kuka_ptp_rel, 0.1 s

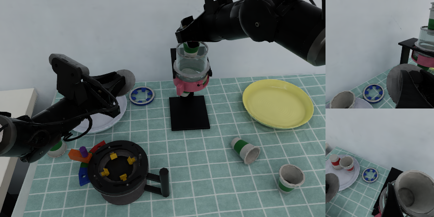R joints 30 121 -116 -5 36 5, 521 5 280, 71 42 -56, 51 -86 0, 51. L joints -3 111 -48 40 -57 -23, 468 172 196, 79 -61 -8, -61 -79 1, 19. Camera 17 49 586, 68 4 -73, 1 -100 -4

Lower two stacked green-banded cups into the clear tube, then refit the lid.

R: PTP_REL {A1 -0.04, A2 0.17, A3 0.11, A4 0.17, A5 0.06, A6 -0.16}
R: GRIP(40.8)
L: GRIP(5.4)
